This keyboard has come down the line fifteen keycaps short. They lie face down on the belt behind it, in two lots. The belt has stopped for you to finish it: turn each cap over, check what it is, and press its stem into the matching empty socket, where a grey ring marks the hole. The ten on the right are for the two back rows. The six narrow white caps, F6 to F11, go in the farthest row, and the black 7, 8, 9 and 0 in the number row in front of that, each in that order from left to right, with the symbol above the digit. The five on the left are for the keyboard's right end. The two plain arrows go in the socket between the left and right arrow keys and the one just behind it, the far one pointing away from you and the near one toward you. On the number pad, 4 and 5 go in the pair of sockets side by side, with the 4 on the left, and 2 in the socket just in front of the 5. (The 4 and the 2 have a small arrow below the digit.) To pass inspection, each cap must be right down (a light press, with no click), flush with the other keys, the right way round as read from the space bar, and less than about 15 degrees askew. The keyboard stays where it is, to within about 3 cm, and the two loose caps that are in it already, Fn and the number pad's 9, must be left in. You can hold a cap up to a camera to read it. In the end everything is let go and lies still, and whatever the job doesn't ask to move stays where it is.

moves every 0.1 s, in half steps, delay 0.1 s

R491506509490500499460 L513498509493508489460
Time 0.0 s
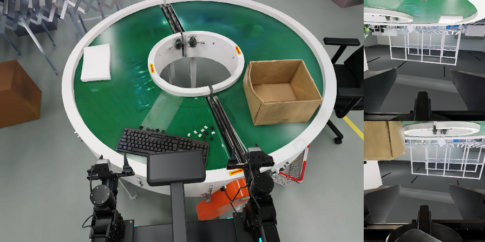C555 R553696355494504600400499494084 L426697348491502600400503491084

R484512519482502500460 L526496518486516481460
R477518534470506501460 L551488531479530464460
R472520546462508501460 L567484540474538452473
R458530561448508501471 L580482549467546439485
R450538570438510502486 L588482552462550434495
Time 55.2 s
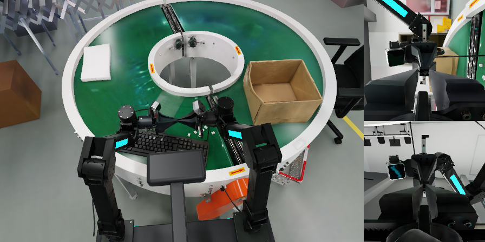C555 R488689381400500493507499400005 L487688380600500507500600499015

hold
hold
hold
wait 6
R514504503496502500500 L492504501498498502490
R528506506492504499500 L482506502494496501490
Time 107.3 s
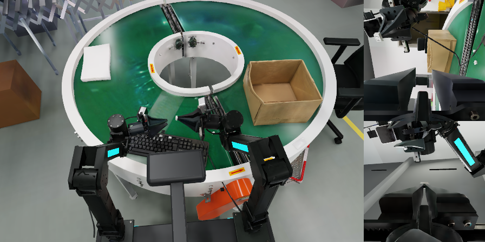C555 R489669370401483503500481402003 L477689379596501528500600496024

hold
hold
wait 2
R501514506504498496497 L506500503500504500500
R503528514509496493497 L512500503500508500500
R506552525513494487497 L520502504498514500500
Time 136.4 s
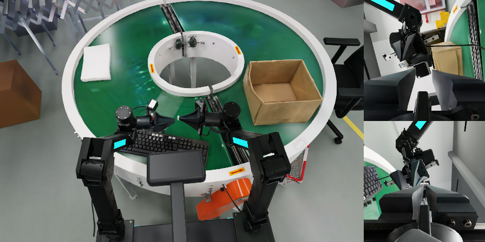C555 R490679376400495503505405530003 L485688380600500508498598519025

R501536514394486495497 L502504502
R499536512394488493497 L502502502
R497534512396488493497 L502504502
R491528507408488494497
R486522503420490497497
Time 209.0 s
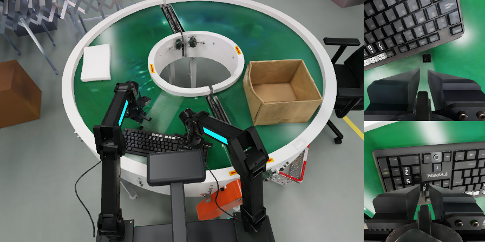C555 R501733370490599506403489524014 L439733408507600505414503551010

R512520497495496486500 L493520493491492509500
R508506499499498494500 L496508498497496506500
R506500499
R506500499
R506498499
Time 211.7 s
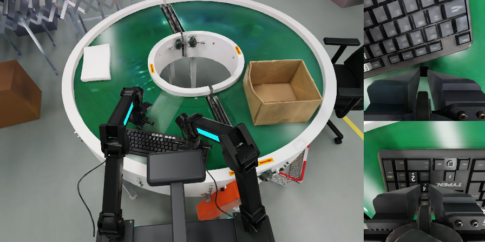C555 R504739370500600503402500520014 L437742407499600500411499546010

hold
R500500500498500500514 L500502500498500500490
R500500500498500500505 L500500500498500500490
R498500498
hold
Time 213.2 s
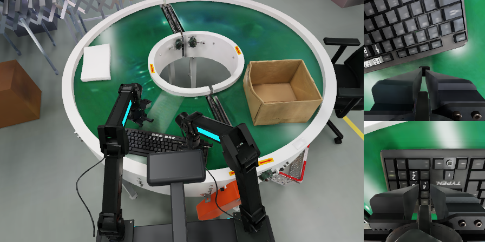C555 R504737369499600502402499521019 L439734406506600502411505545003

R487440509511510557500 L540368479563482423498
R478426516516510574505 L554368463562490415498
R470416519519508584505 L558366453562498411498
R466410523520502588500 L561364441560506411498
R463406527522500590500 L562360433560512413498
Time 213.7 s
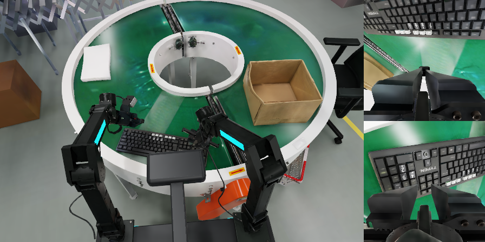C555 R502722371454588513417452528023 L447708393558569542420541543003

R461400529522494588500 L556366431555520423498
R461394529524490588500 L550374430550524432498
R463394527527488585500 L542392437543522450498
R468396523527484579500 L535404443538520461498
R472404522526482567500 L529416448531516469497
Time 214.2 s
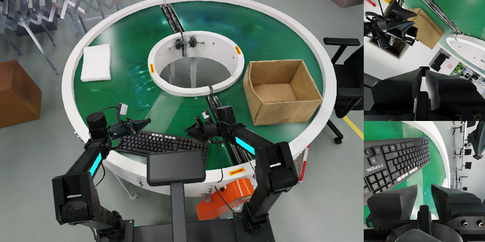C555 R495704377410539521464408517024 L459684378587512548455558567004

R478414516523484556500 L529422446529516472497
R483430511520486542500 L524432452524514478497
R488440505517486534500 L520444458522512484497
R494460497512490519500 L512464473513506491497
R499474494509494509500 L505480484507502495497
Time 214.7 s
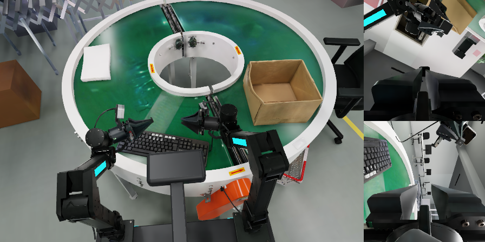C555 R491691382401503516497400504024 L465671369592488538473553581004

R501484492506496503500 L501490494
R501490494506496503500 L500492496
R501490494506496503500 L500492498
R501490492506496503500 L500492498
R501494494 L500492498
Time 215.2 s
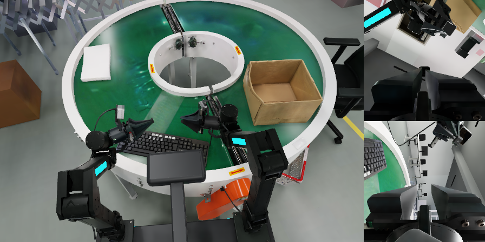C555 R491689382401500515500400502024 L465670368592487537475553581004

R500496496 L500494498
hold
hold
hold
hold
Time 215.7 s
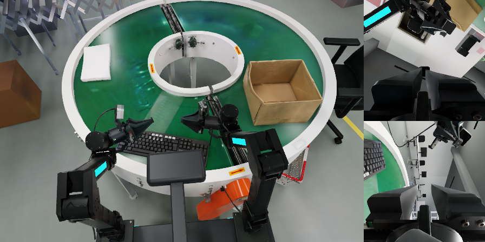C555 R491689381401500514500400501024 L465669367592486538474552582004

hold
R494502501500494502500 L507512509486506501497
R488504501500490504500 L515522515470510499497
R480504500501486506500 L524540526444516499497
R474502498501482508500 L531552533426522499497
R472498498501480510500 L537560537416526501497
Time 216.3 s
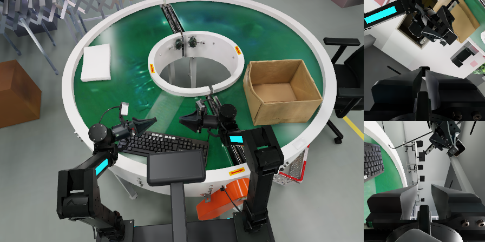C555 R489689381400497507503400501024 L468673371594493534480569569004

R472498498499478510500 L539564536412526500497
R476496496499482508500 L539560532414526498497
R480498496499486508500 L540556528418526499497
R488498497498492504500 L535540517434522498497
R494502497 L532528505448518497497
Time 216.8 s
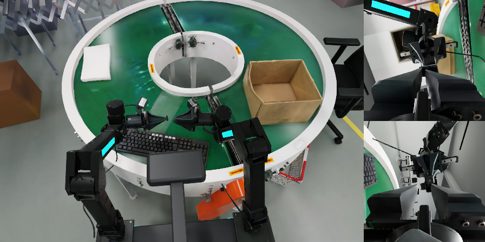C555 R484688381401490493510400500024 L477686381598510516488598514004

L518512498472512496497
L507502495490506497497
L500494496
L500494498
L500492498
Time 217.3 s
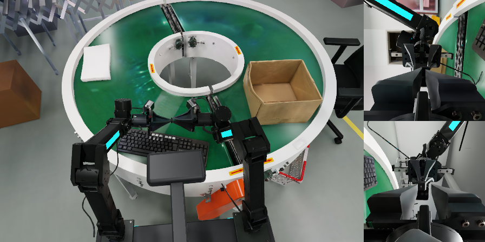C555 R483688380401490492510401501024 L481689381599512509488599496004

L500492498
L500494498
L500496500
hold
hold
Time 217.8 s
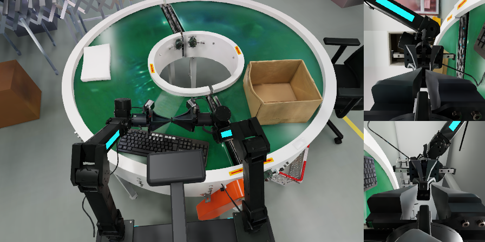C555 R483688380401490492510401502024 L481688381599511508489599497004

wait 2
R498500502
R496500502498500504500
R494500501
R492496499
R496494500
hold
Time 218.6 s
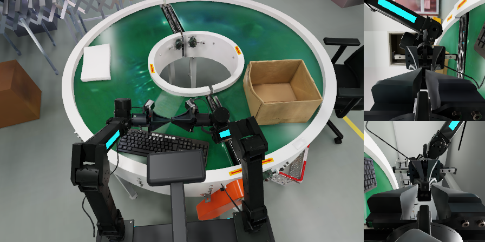C555 R482689381401489492511401504024 L481688381599511508489599497004

hold
hold
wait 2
R500498500500500500487
R500498500500500500487
R500498500500500500492
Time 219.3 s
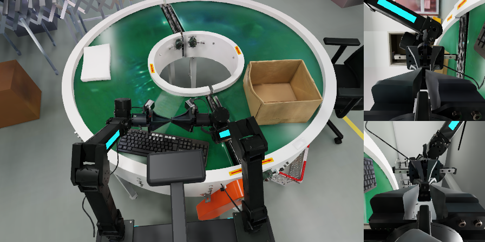C555 R482689381401488492511401504017 L481688381599511508489599497004

hold
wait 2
R500500500500500500506 L500500498500500500514
L500500498500500500507
hold
hold
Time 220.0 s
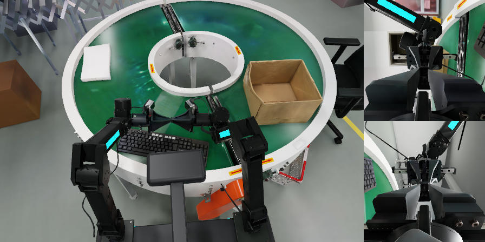C555 R482689381401488492511401504014 L481688381599511508489599497011

hold
hold
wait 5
R510510497496504496500 L492500499500500500540
R521518492493506493500 L484498499500500500540
R521536486485514483500 L474496498506496501540
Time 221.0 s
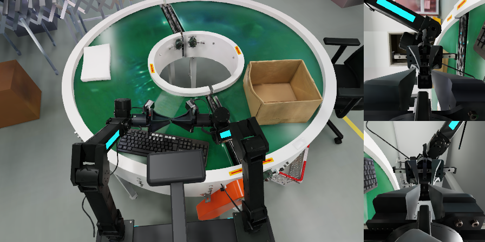C555 R483689380401490494510401505014 L480688380599511508489599497033

R516550479478520476500 L468498495512492501540
R510560477477524466500 L461498490522484504529
R508568477478526458500 L455498490530478507513
R507574470479524444500 L447498489539470512500
R509580467480520436500 L441500489543464512500
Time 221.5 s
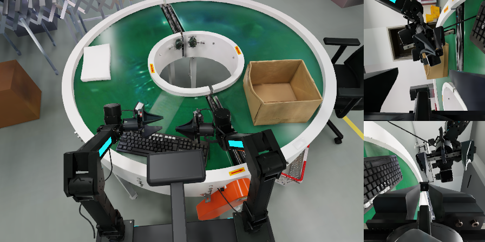C555 R486699375402514511488403521014 L471688377597511520487599510083

R511588463481514422500 L439500487545462512500
R513590463482510412500 L439498485545462512500
R515586463484500408500 L443498485543466512500
R519586464484494406500 L447498485541468510500
R521584466484486406500 L455496488535472509500
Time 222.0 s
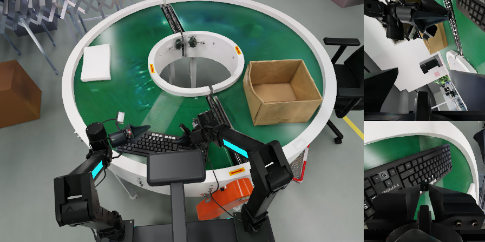C555 R487717368431571513436431535014 L458689371587508548472589537083

R523582466482480406500 L459494488532474507500
R522572474483476416500 L468494493524480506500
R524564478485474424500 L474496496518484504500
R521552486489480447500 L484496501510490501500
R519544490493488467500 L492498503504494500500
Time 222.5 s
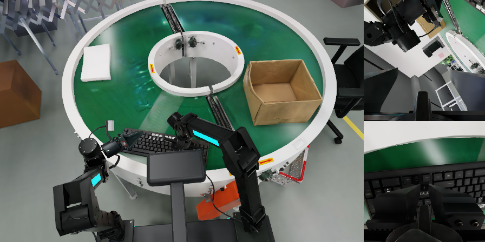C555 R489733363486599497404487524014 L451689368579501561462578549083

R514524495495496484500 L495498506
R508510497499498492500 L495500506
R504502496 L495500506
R504504496 L495500506
R504504496 L498500504
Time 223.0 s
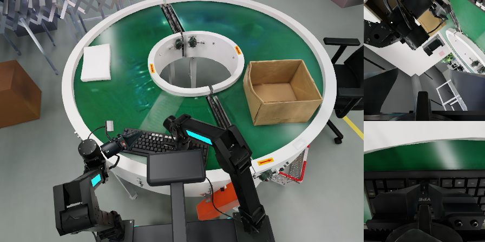C555 R491737363496600495402497521014 L451689368579500562461578549083

R504504498
R502502496
R502502498
hold
hold
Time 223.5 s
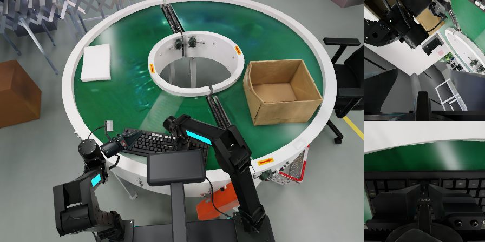C555 R491737362497600495402498520014 L450689369578500562461578549083

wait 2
R500504500
R500508498
R500510500
R500508500
R500506500
R500504500
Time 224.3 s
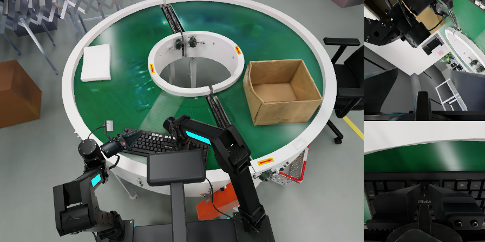C555 R491738362498600494402499520014 L450689369578500563461578549083

R498504500
R500504500
R500504500
R500504500
R500506502
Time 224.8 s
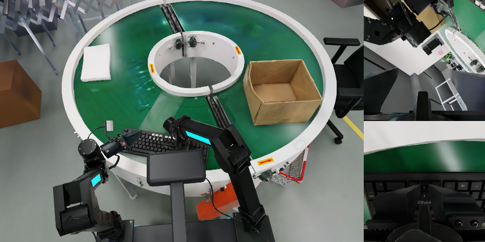C555 R491739362497600495402499520014 L450689369578500563461578549083

R500508500
R500506500
hold
hold
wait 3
R500502500500500500514
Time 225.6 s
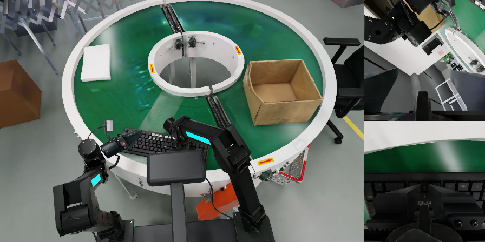C555 R491739362497600495402498520014 L450689369578500563461578549083

R500502500500500500505
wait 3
R500498502
R500494502
R498490502
R498486502
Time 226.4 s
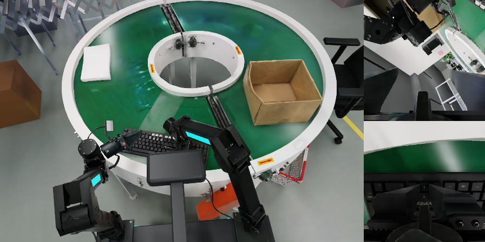C555 R491739362497600495402498520016 L450689369578500563461578549083

R500468502500504500500
R502450502502506500500
R526428504502514500500
R548416506500522500500
R587412514498532500540
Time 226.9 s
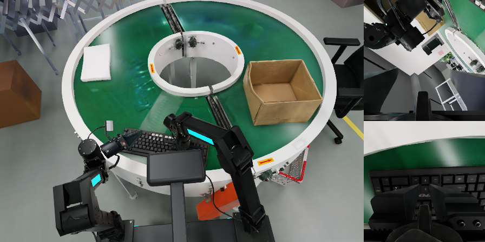C555 R493731363497600495403498525018 L450689369578500563461578549083

R613416516498536498540
R631428516496538498540
R633438514496536498533
R617450512496530500521
R602458509498524500508
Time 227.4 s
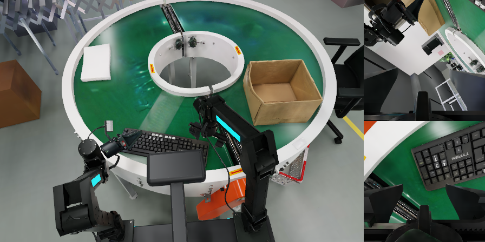C555 R521716369497600496415500553079 L450689369578500563461578549083

R572468504498516500500
R552472503500512500500
R524480500
R510484499
R500488496
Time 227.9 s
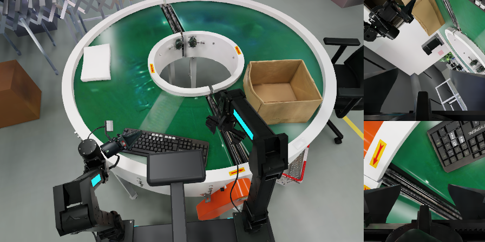C555 R535712371497600495423501563083 L450689369578500563461578549083

R500488496
R500488496
R500488496
R500490498
R500494500
hold
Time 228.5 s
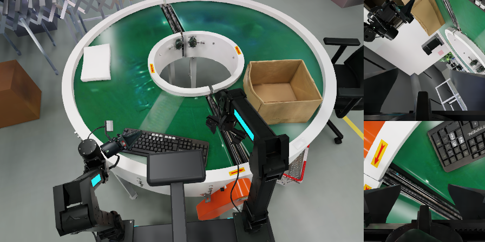C555 R535710371497600495422501563083 L450689369578500563461578549083

hold
hold
hold
hold
hold
